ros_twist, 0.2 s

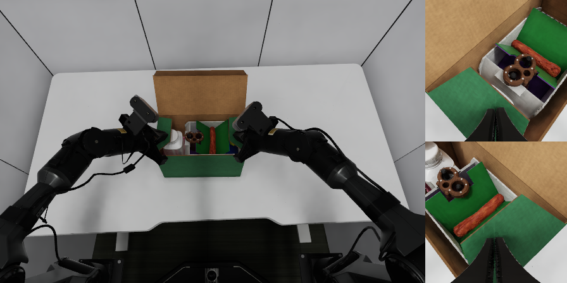R 325 -74 220, 45 51 -73, 74 -67 -1, 0. L 325 122 223, 45 -52 -73, -75 -66 2, 0. Camera 1 -1 880, 42 -1 -91, -1 -100 0

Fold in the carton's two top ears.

right_twist: {linear: {x: 0.004, y: 0.054, z: -0.069}, angular: {x: 0.00, y: 0.00, z: 0.00}}
right_gripper: {position: 0.000}
left_twist: {linear: {x: 0.003, y: -0.052, z: -0.068}, angular: {x: 0.00, y: 0.00, z: 0.00}}
left_gripper: {position: 0.000}
